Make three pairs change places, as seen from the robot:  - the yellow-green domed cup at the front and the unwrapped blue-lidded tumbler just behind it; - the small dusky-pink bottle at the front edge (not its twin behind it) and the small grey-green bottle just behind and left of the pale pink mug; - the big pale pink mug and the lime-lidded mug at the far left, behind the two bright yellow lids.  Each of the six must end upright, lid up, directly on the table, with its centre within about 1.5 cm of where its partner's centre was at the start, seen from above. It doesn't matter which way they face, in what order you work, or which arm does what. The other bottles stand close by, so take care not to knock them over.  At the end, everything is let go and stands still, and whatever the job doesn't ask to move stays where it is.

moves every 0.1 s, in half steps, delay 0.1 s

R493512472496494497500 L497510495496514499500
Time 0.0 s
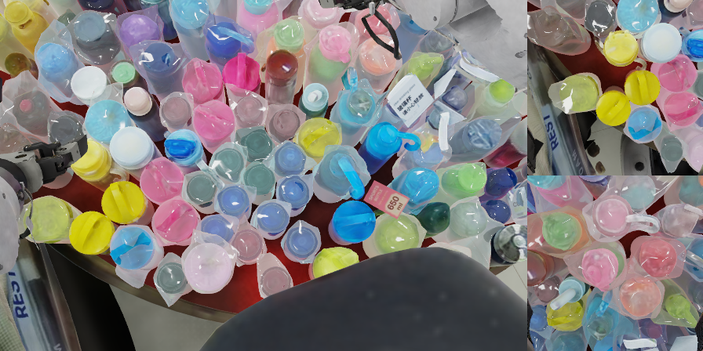C578 R531678358475583550589499546121e609651285 L425673295492584554599499514121e400592193

R486522444493488497500 L493522493492526498500
R487522451493490497500 L485518493494518501500
R491522451493490495492e517478495 L487516495494516501500
R487526440491488494492e519472496 L491516494494520501500
R490526437493488493495 L485520493494520501500
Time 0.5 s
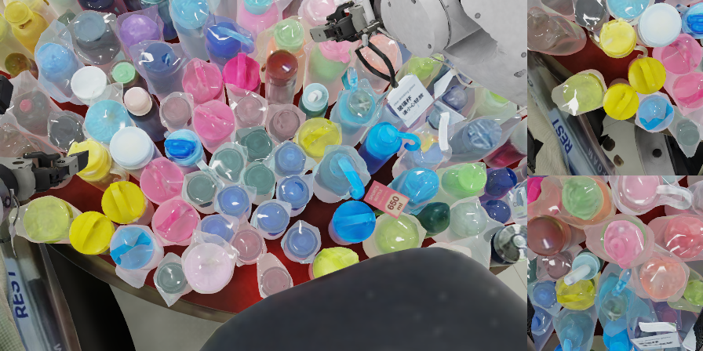C578 R528683346473587542584500554117e611650284 L425677293503586550600499495121e399593192

R491516460497492495500 L491514494494514501500
R490518455495490495495 L489514494494512501500
R487524442493488495495e508478500 L491516494494520501500
R483530431491486494500e508474500 L487522493493520503500
R496516458495490495500 L491516496495512503500
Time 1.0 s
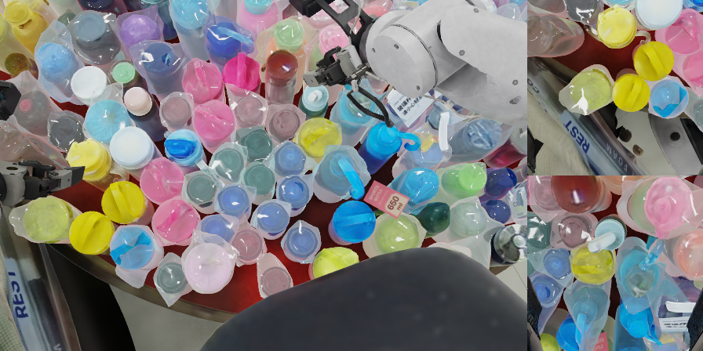C578 R524689331473590534578500562110e613647284 L423681292511589544598499478121e399594193

R492516458495490495500 L493516495494514501500
R488522445495488493500 L491518492493520503500
R483528431493486493500e495482507 L487520493493522505500
R487520453495490495500e497476507 L493514495493514503500
R488516457497490493491 L491514496495512503495
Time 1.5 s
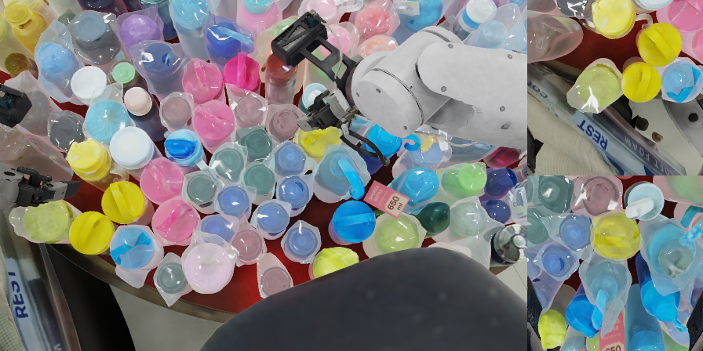C578 R521694319475593527572500569109e613645284 L421685290516591538593499463121e399594196

R484520444495488493491 L491518494493520503495
R481528429491484492494 L489520494493522503500
R487520453495490495500e488482510 L491514496495514503500
R487520453495490495500e486476511 L494514497497514504500
R486520446495486493500 L494516497495520503500
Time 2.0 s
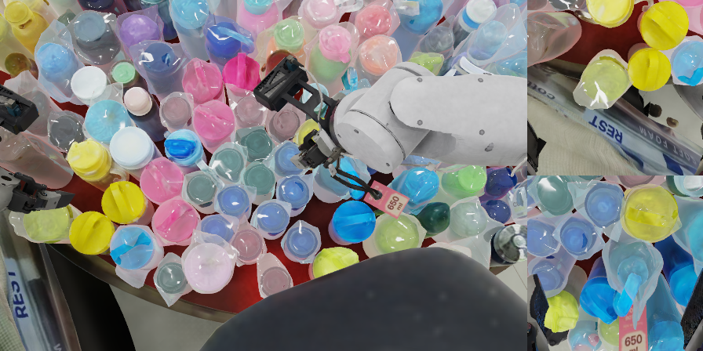C578 R518699305478596519565500576101e610642287 L419689288519593530586499449117e399595200

R480524433494484491500 L491518494493522503500
R485518452497490493500 L492512498497514504500
R485518452497488495492e475482514 L492514498497514506500
R485524440495486493492e468478516 L493518495495522505500
R484526434496484491494 L491520494495524505500
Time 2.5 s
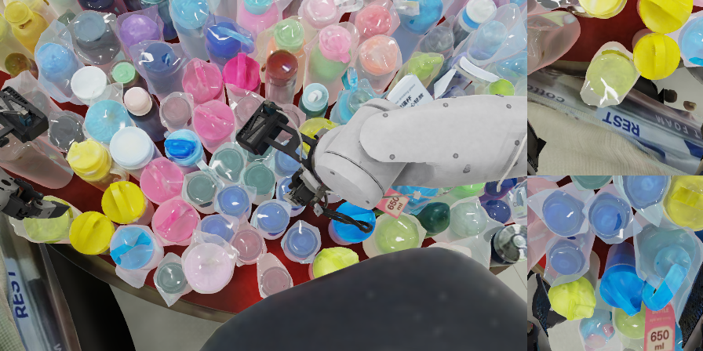C578 R515705292482597513557500582096e604640290 L417693287521595523576499435117e400596204

R481526431494484491495 L491522494495524505500
R481528429494484491500 L491522494495526507500
R485524438496486491500e450488515 L491520494495524507500
R485524438496486491500e446484514 L491522494495526507495
R483524440498486491500 L489526492495530507495
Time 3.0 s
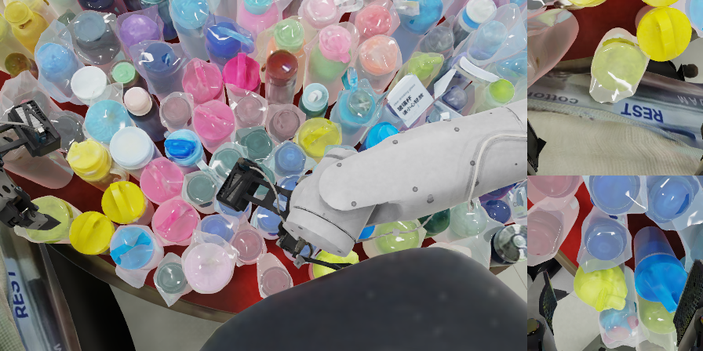C578 R511711276488599506547500588089e593639293 L415698285520597513559499419116e401598209

R486518455497490493500 L493520495497520506500
R486518455497490493494 L493520495497522506500
R486522446495488493494e444494505 L491524492494532509500
R487524440495486493494e440492505 L487530491496536511500
R489520453500488492500 L489532492496536509500
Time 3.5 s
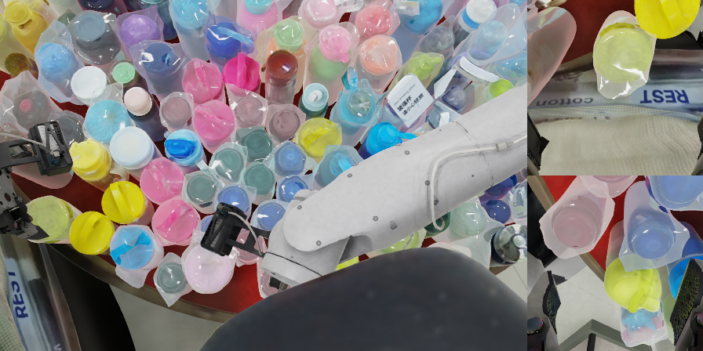C578 R507716263494600502538500593084e580638295 L412704282514599504536499407112e401601213

R490516459499490494500 L490532490496534509500e506508520
R489514461497492493500 L490532490498534510500e510502522
R494512468497494495500 L488532488498536512500
R494510477499494496500 L488532488498532510500
R497508485e478488498 L498522491499522506500
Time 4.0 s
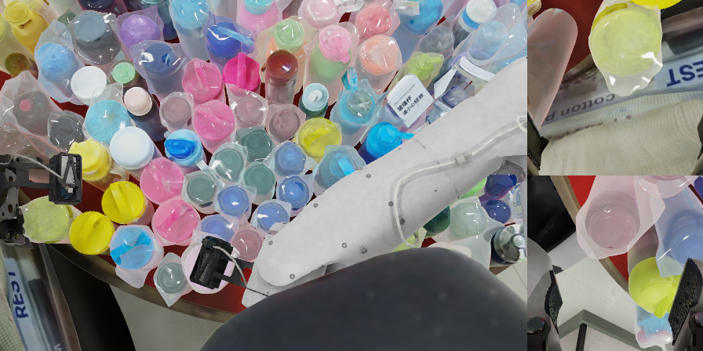C578 R505720254499600501531500595082e570639295 L408712280505600500504499400112e402603217

R498504491e486484499 L499518494499514504495e522482523
L499518496499512504495e529474530
R500500500 L491514492499512506500
L495512495499510504500
R498500498 L499510496500508502500e519488518
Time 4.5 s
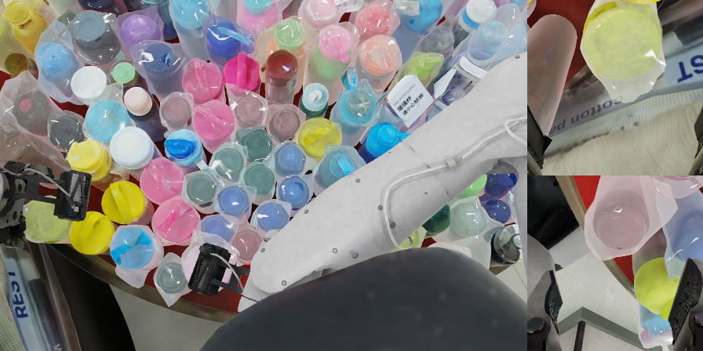C578 R505721252500600501530499595082e567638295 L407716279501600499491499400108e405602221

R498502498 L499512496500508502500e524484523
L493510495499508504500
R500500498e494486499 L495510495499508504500
Re494486499 L501506496
L503502496e511494508
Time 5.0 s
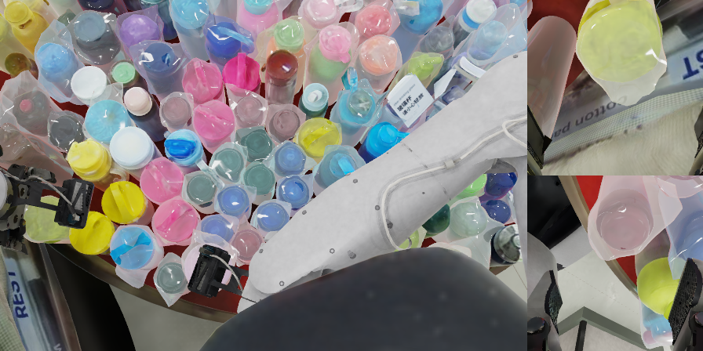C578 R505721252500600500530500595082e567637295 L406719279499600499485499401108e407600224

Le509494508
hold
hold
hold
hold
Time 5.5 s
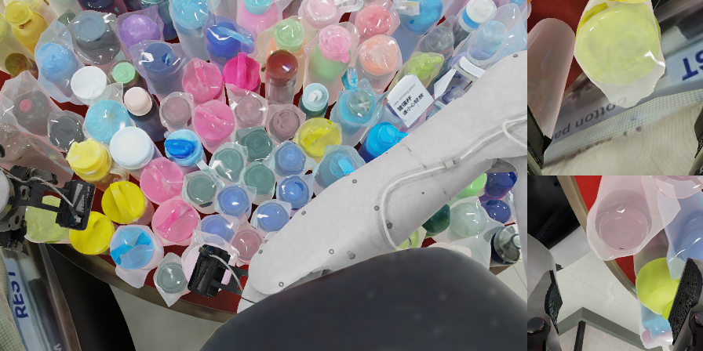C578 R505721252500600501530499595082e566636295 L407719279499600499484499401108e408600225

hold
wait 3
R500526502 L500526502
R501552504 L500550502
R504564501 L498562498
R502562498 L498560500
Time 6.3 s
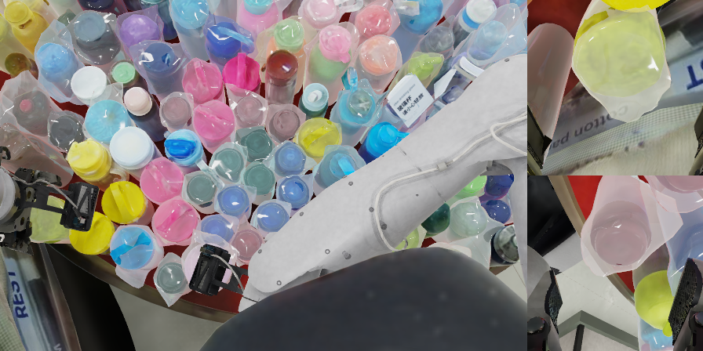C578 R504727253499600501530499595082e566639295 L407725279499600499484499401108e409603227

R502552498 L500550500e513528529
R502544498 L500540500e514522525
R500532498 L496530497
R500526498 L496526497
R500520500 L498520500
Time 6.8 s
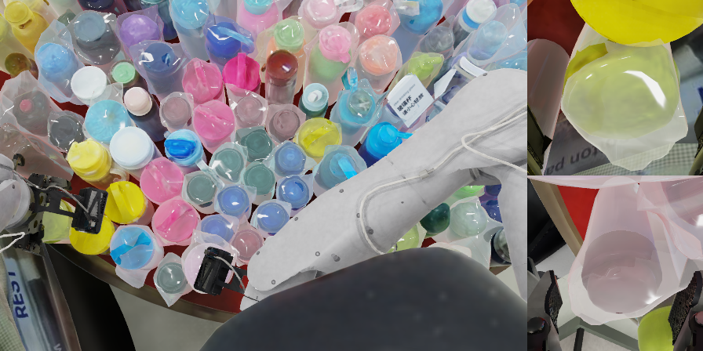C578 R505738252500600501530499595082e565646294 L407735279499600499484499401108e410609233

R500516500 L496518497
R500510500500500500460 L495512495500498500460
R500504500500498500460 L495508493498498500460
R500502500500498500460 L493506493498498500460
R500502500500500500460 L493506493498500502460
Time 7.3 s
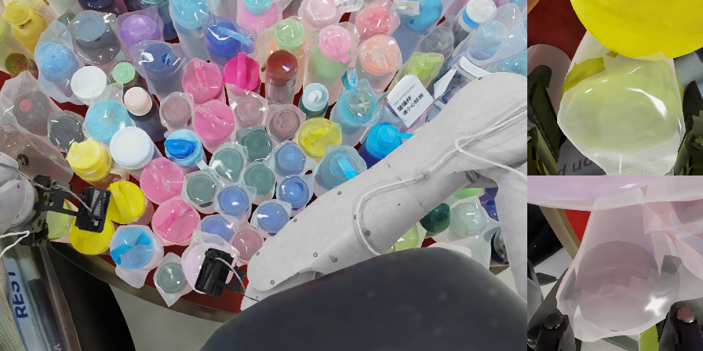C578 R505740252500600501530499596055e564647293 L407737280499600500484500401082e410611234

R500502500500500500460 L493506493498500502460
R500500500500500500460 L493506493498500502460
R500486500 L493492493
R500472500 L493476493
R498452502 L493454495
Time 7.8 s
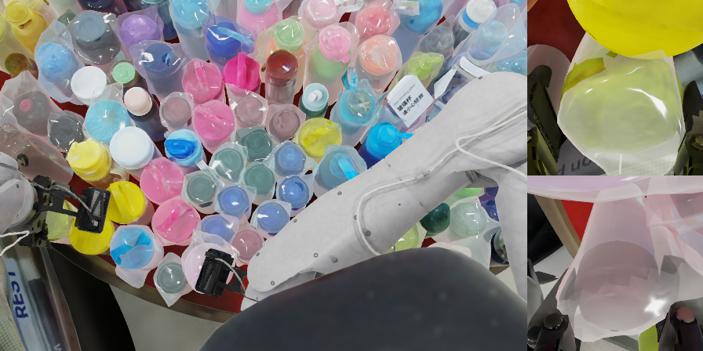C578 R505739252500600501529499596055e564647293 L407736279499600499484499401082e410610233

R497438504e503452507 L496440499
R497458506e501464504 L497460504
R497484507 L497486504
hold
hold
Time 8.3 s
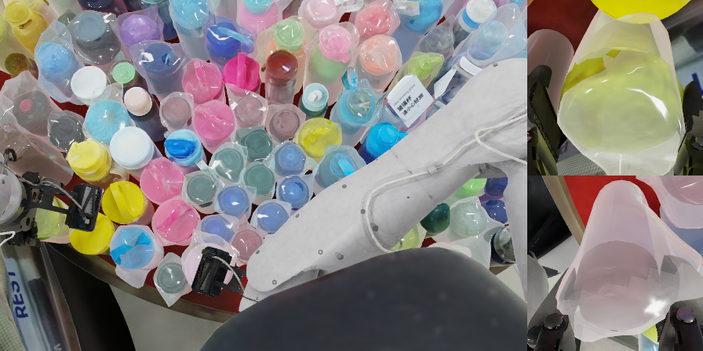C578 R505731252500600501529499596055e565639294 L407728279499600499484499401082e410603230

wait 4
R500468498 L493468503502500500490
R502434498 L488434508506500503490
R503414505 L482404517509500506490
R508410512 L481392517509500506490
R515410519 L493388515507508503490e531422465
R519414526 L508390510507518503490e545420468
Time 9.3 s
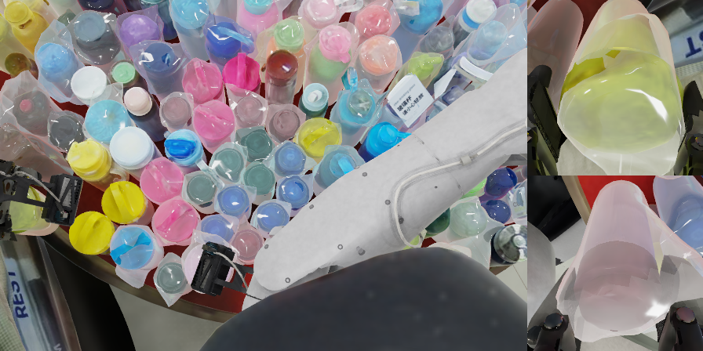C578 R507713253501600500529500596055e570629295 L404709280496600503483502401082e411593222

R524426535 L529414499505530507490
R529434542e558430487 L544438492503536505490
R534444545e563432482 L558460487500538500490
R534452554 L559468489500538500490e539462489
R539464552 L562478485498538502490e544464496
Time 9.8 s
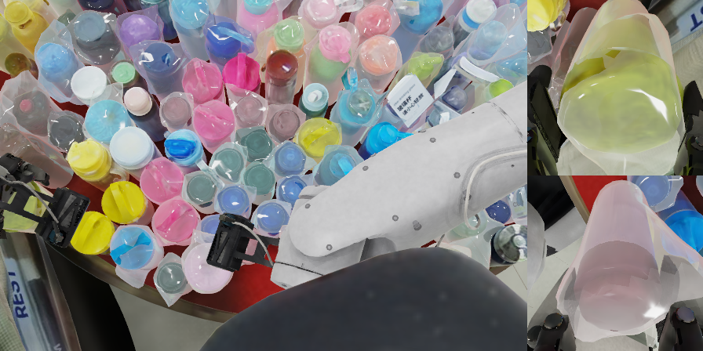C578 R514696261500600500529500596055e583615292 L413692279496600506456504410082e418579215

R539472552 L558482483497538504490
R537476550e556466474 L562488483498538500490
R536476548e550464471 L564488484498538500490
R533476549 L565492482498538502490
R532478545 L564492484498538502490
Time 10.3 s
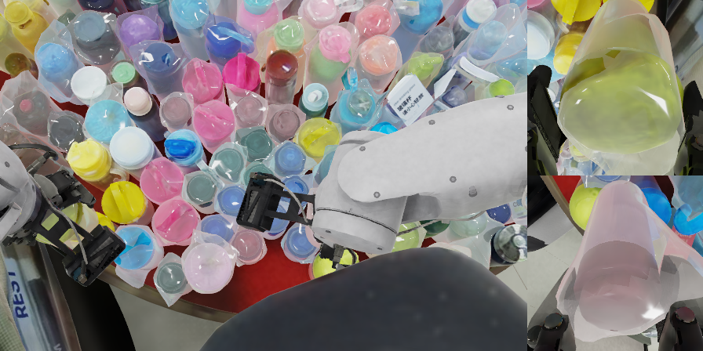C578 R523690273500600500528500596055e598608287 L428688275497600505428501430082e426573213

R531480541 L565494482498538502490
R529482538e531478475 L565494482498540502490
R526484536e525472474 L565494482498540500490
R525482537 L563492482500538500490
R524484533 L563494482500538502490e535484499
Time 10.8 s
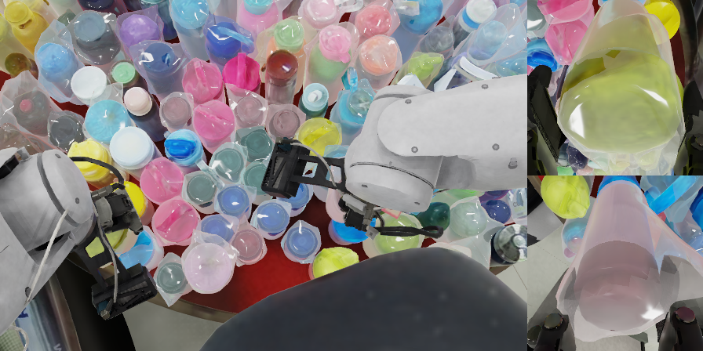C578 R530685282500600500529500596055e606604282 L444687270498600504409500459082e431570213

R523486531 L565494480498538502490e538484501
R519488526e514478480 L563494480498540502490
R517488526e508472477 L563494480498540500490
R519488526 L563494480498538500490
R516492523 L563494480500538500490
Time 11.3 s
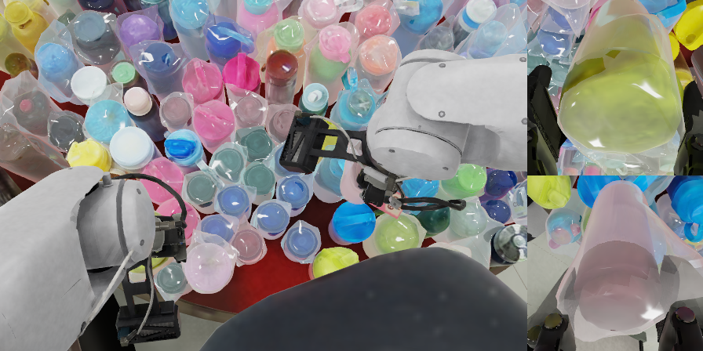C578 R535682288500600500529500596055e611601277 L460685265499600503400499492082e438567213

R517494519 L563494480500540500490
R515494519e503478484 L563494480498540498490
R513494517e499472482 L563498480498538498490
R513492519 L563500478498538500490e535494507
R511494514 L564506476498540500490e539496512
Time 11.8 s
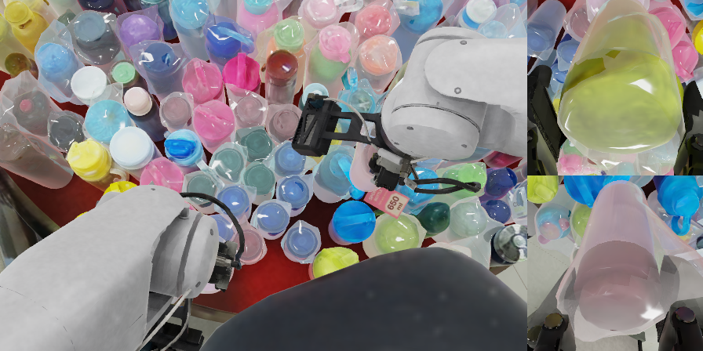C578 R539680292500600500529500596055e613598274 L476684261501600502404500527082e444565214

R510496512 L561510477500540500490
R508498512e496478487 L563520478498538500490
R508498510e493474484 L566528476498538500490
R509496508 L541520488498522500490
R505498507 L535528488498518500490
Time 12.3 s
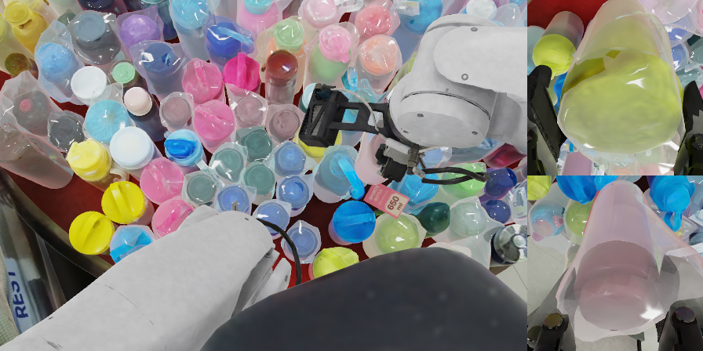C578 R541679295500600500529500596055e613595272 L491688255501600501417501556082e453566219

R503498505 L543544488500524500490
R503498505e490480490 L544548482498526500490
R503500505e488476488 L536554484498520500490
R505498507 L531562488500516500490
R505498505 L527568487498514500490
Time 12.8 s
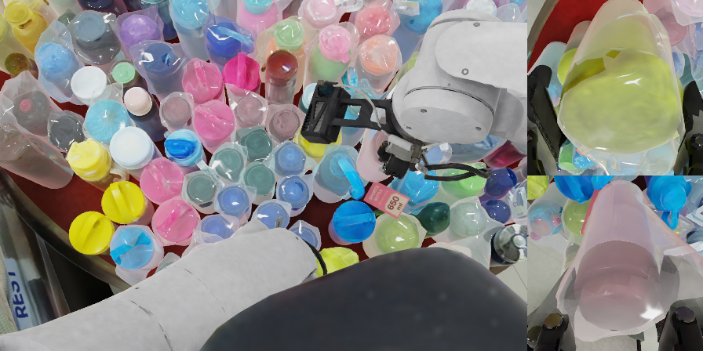C578 R541679296499600500529500596055e612592270 L500699253501600501429500570082e462571228

R504500503 L518544491498510500490
Re489484492 L511548494
R504500503e488480489 L511562498502504500490e511552551
R503498505 L510574492e507566560
L512550490
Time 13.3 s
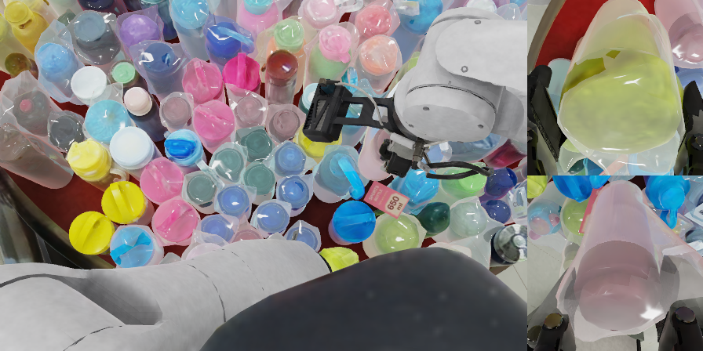C578 R542679296499600500530500596055e611590269 L503714252500600502434499575082e468581238

L508550491
R502500500 L504558499e496560542
L503560494e487568546
Re490482490 L507542493498500500490
R500500502e488482489 L507534497
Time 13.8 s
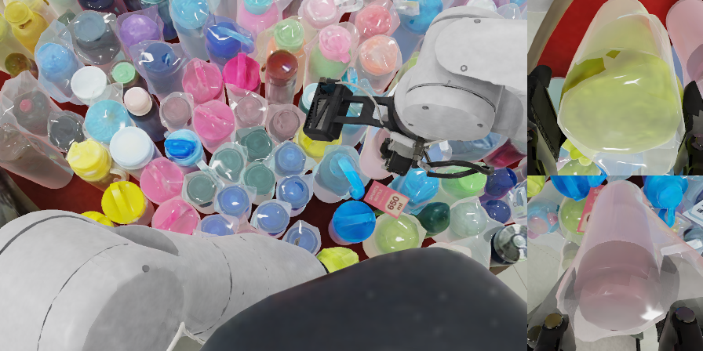C578 R542679296500600500529500596055e610590269 L504727250500600501434499575082e468594248

R504498503 L504532499e481546525
L502530498e468550526
L507524493
L505516495
L502514498e477530512
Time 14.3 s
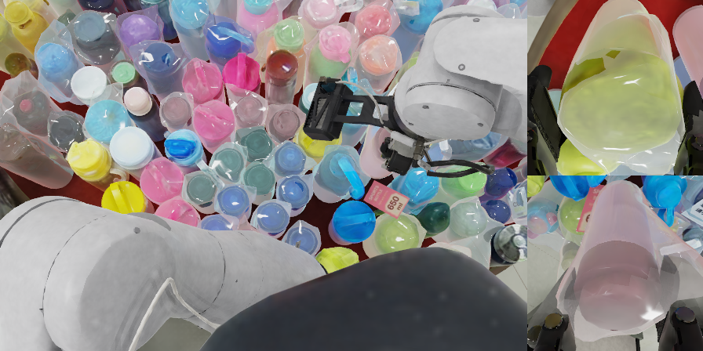C578 R542678297500600501530499596055e609588268 L505734250500600501434499575082e465603253

Re491488494 L504514501e471534513
Re489486494 L509512496
L507510497
L504512499
L502512500e478528508
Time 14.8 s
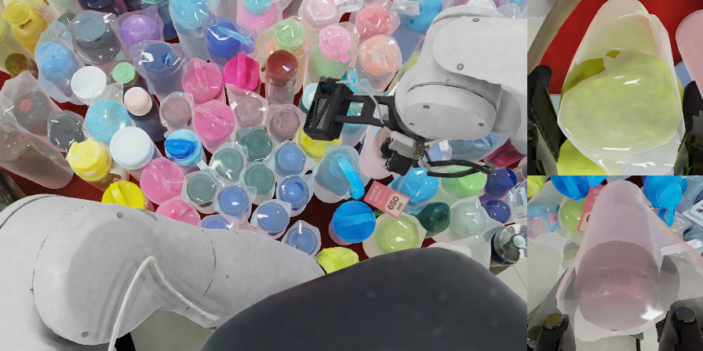C578 R542678297500600501530499596055e608586267 L505736250500600501434499575082e461608255

L502506500e478524506
L502506498
L500506498
L500506498
L500506498
L500506498
L500506498
L500506498
L500506498500500500514
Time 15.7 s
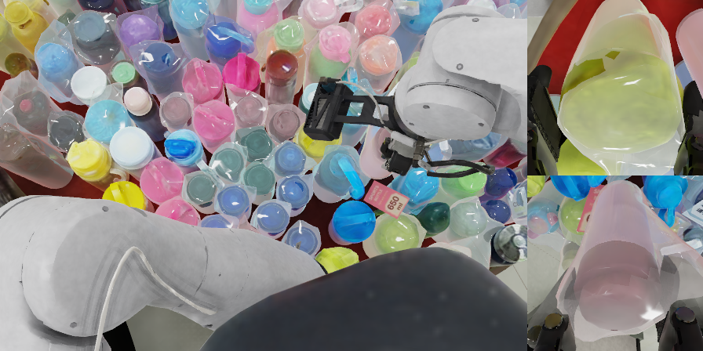C578 R542678296500600501529499596055e608586267 L505737250500600501434499575082e459611255

L500504498500500500509
L501504496500500500506
hold
hold
hold
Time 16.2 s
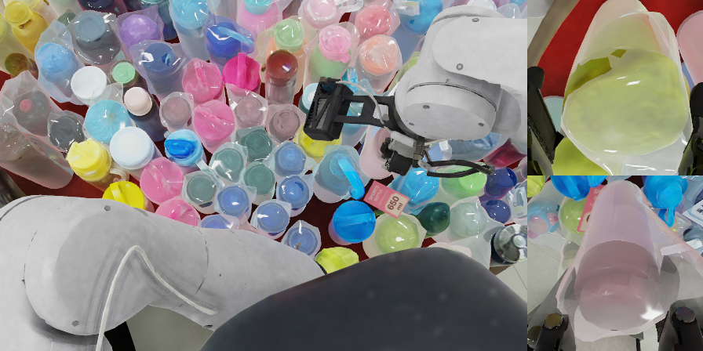C578 R542678296500600501529499596055e608586267 L505738250500600501434499575090e459611255

L500484498
L498466498
L496438499
L496420499
L470418508502498500500
L442422515500496500500
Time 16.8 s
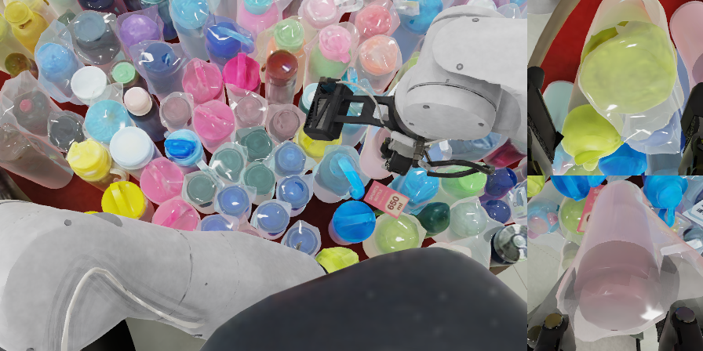C578 R542678296500600501529499596055e608586267 L504725249500600501434499575090e454602252

L428448523502494500510
L427476529502492500510
L431488521500494500506
L450492517
L459492512500496500507
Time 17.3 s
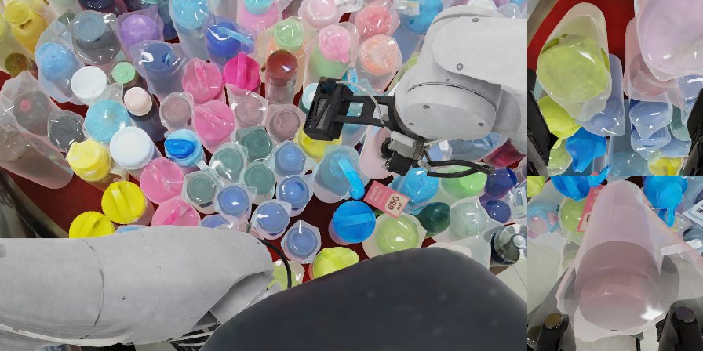C578 R542678296500600501529499596055e608586267 L488716254500600501431499573099e441591243

L461494511500496500507
L463494511502496502505e489484484
L470494508e494484487
L476496508500496500500
L480496506
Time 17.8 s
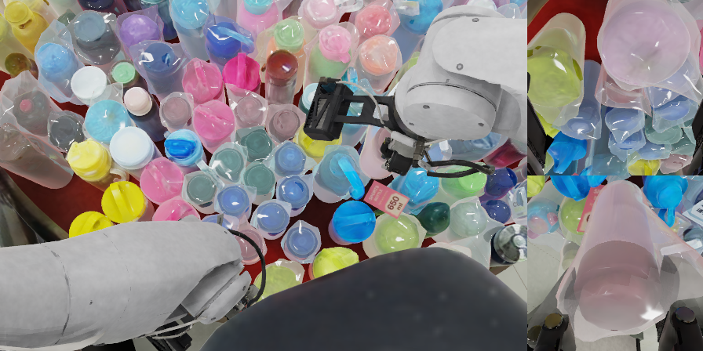C578 R542678296500600501529499596055e608586267 L480715257500600501429499571105e438588240

L485496505
L487496506
L487498504
L487498504
L487496506
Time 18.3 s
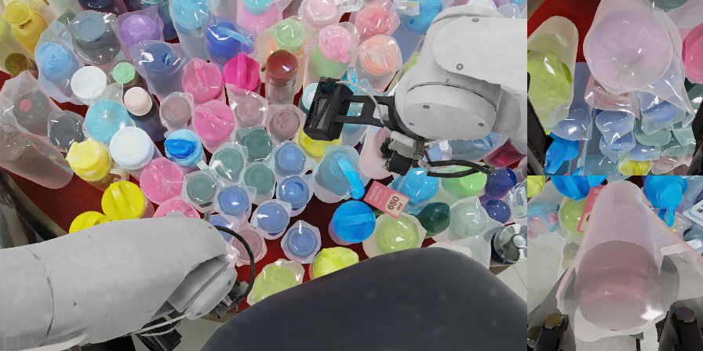C578 R542678296500600501529499596055e608586267 L476715258500600501429499570105e435587238

L491496504
L495498503
L497498504
hold
hold
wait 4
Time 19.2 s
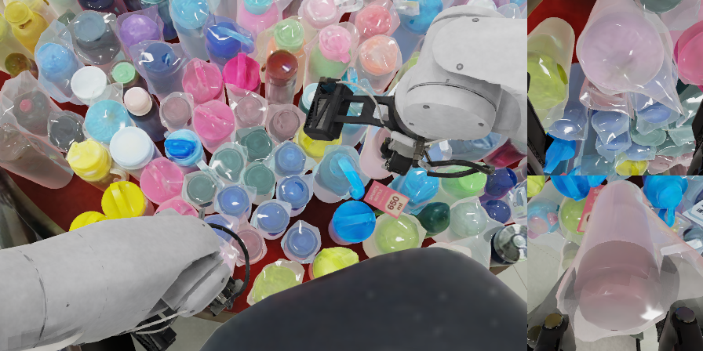C578 R542678296500600501529499596055e608586267 L475714258500600501429499570105e435588238

hold
L500526500
L500552500
L499564494
L501562494
L501552494
L501542494
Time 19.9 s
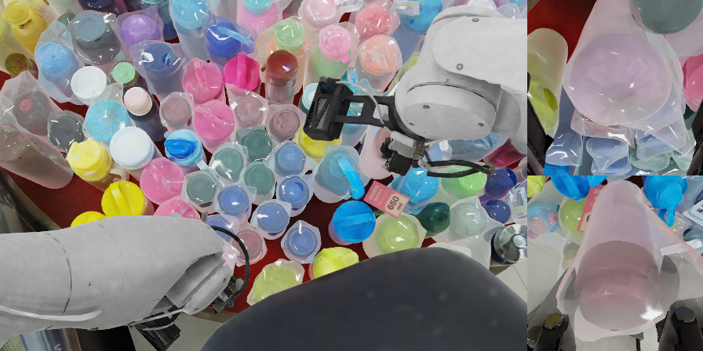C578 R542678296500600501529499596055e608586267 L475726259500600502429499570105e437595244

L501532496e517520518
L500528498e517516516
L500522498
L503518496
L503510496500498500460
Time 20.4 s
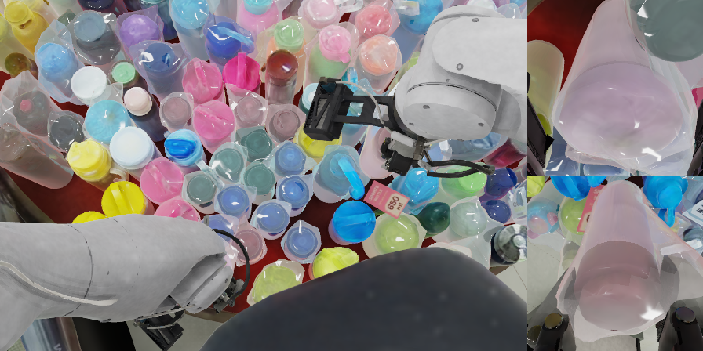C578 R542678296500600501529499596055e608586267 L475733259500600501429499570105e439600248

L500504498500498500460
L502502498500500500460
L503502496500500500460
L502500498500500500460
L502500498500500500460
